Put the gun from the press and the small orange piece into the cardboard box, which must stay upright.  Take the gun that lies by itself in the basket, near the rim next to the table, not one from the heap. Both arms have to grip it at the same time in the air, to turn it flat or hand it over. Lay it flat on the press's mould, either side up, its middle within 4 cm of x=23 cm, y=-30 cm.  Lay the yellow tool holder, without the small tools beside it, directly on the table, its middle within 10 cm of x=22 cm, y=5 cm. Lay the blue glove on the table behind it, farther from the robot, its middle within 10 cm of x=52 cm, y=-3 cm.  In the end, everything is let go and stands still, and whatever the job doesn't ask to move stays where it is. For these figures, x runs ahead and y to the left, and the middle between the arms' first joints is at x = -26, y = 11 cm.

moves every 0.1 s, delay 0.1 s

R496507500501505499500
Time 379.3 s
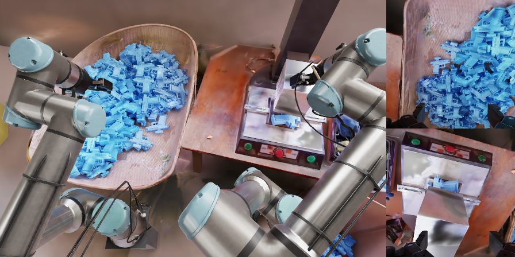C558 R593647383500587549400499502088 L412648382501588547400501500087

R492514500503509499500
R484526499505518497500
R478537498507525496500
R472546498509531495500
R468551498511535494500
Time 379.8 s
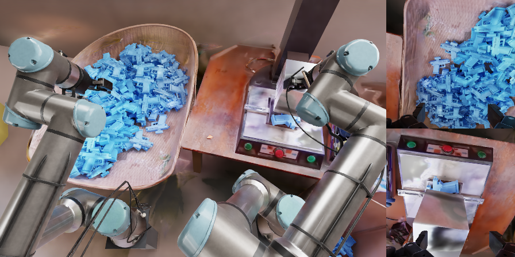C558 R589654383511585551402501518088 L412648382501588547400501500087

R467554498512538493500
R466556499513539493500
R468558502514540492500
R470560504514541491500
R474561508514541489500
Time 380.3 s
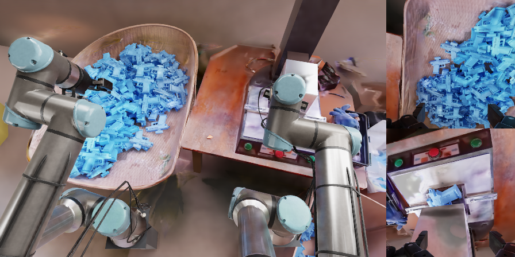C558 R580671382537578550417504556088 L412648382501588547400501500087

R478562512513541488500
R483563517512541487493
R487564521512540486493
R493565527511540484489
R497565531510540483489
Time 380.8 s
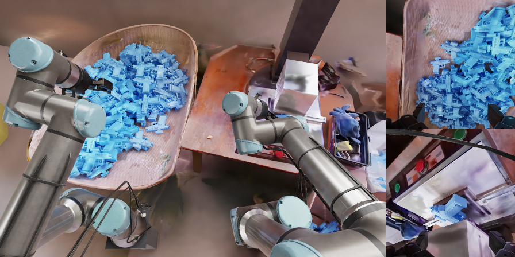C558 R575691387565567536449504586082 L412648382501588547400501500087

R500561532508536483491
R503557532507533484492
R503546527506526487494
R503537522504520490495
R502524515503513493500
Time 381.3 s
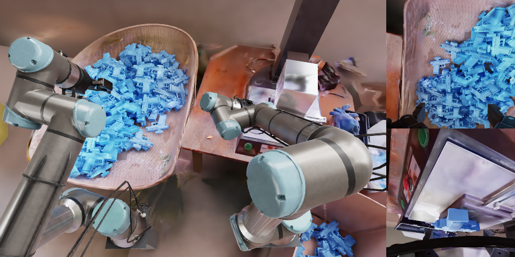C558 R575708395584553514483501598073 L412648382501588547400501500087

R501515509502508496500
R501508505501504498500
R500504503
R500501502
hold
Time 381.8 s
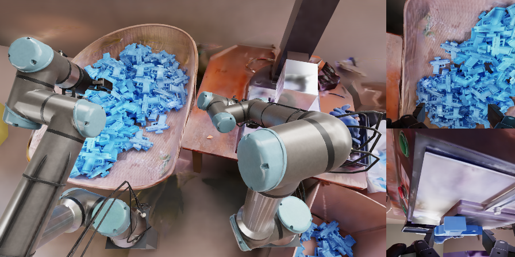C558 R575711398586550509489500599072 L412648382501588547400501500087

hold
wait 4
R508505500500501499500
R515509500500501497500
R525515500500501496500
R533519500500501494500
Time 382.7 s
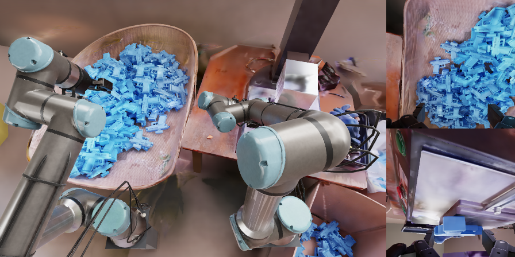C558 R577712398587549509490500600072 L412648382501588547400501500087

R537520501500501494500
R539518501501501495500
R538515501501501496500
R536512501
R531509500
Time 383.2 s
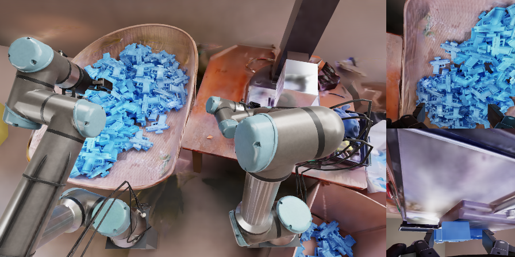C558 R588718399589544508491500600072 L412648382501588547400501500087

R527507500
R519505500
R512503500
R506502500499500500460
R503501500499500500460
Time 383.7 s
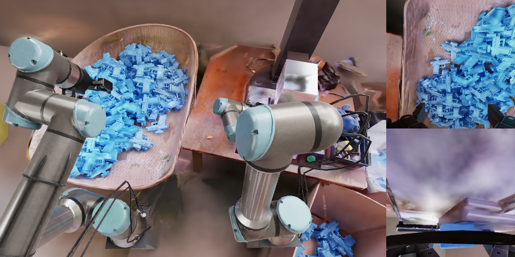C558 R595719399590544508491500600072 L412648382501588547400501500087

R501501499499500500460
hold
R500501499500500500460
R500500500500500500460
R500500500500500500460
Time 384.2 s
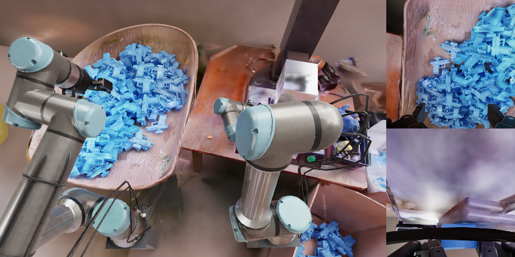C558 R595719399590544508491500600046 L412648382501588547400501500087

R500500500500500500460
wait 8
R490497497500499500490
R479494493
R471493476500494501490
R466491459500490502490
R469491440500488503490
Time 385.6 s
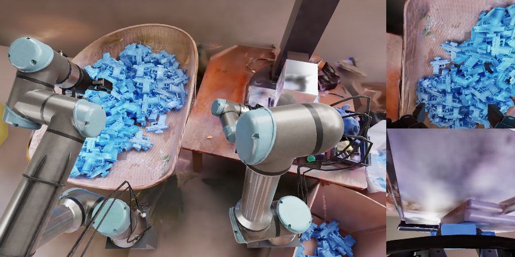C558 R590718396589544510489501599046 L412648382501588547400501500087

R473491427500488504490
R490489416500495506490
R506487410500503507490
R529484409501515508490
R547482411501524509490
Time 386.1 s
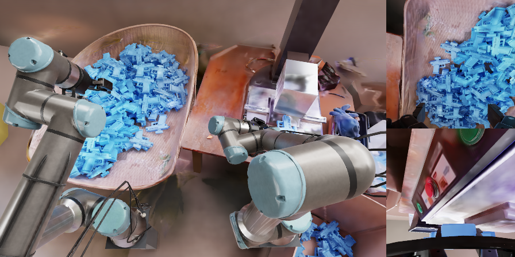C558 R587715372586549514483500599046 L412648382501588547400501500087

R563482422502532511490
R572482432504537512490
R578483443505541514490
R581483451506542514490
R581484455506543514490
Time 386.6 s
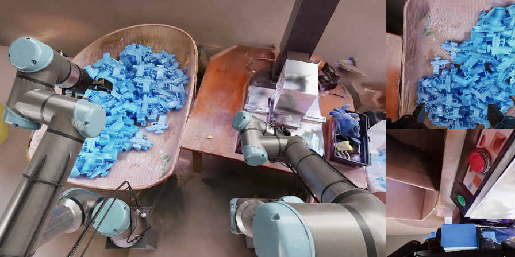C558 R609710352579559485520498598046 L412648382501588547400501500087

R580485457507543513490
R575489454508543512490
R571493451508544511490
R563498446508544510490
R556503441509544509490
